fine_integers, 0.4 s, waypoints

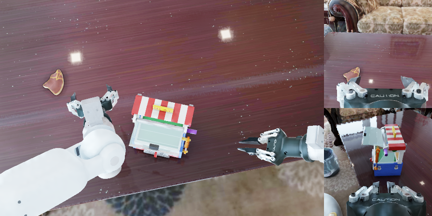R 400 -225 181, 33 69 -65, 90 -44 0, 19. L 638 158 194, 80 10 -59, 11 -99 -3, 91. Camera 183 38 1148, 35 -7 -93, -19 -98 0
39991,-22532,18092,-21225,-13291,-9861,1869,63820,15799,19382,-27333,-1268,-13890,9060

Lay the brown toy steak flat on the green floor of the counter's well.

39999,-22527,18085,-21223,-13283,-9865,1913,71141,25181,8027,-25314,-4852,-14244,9116
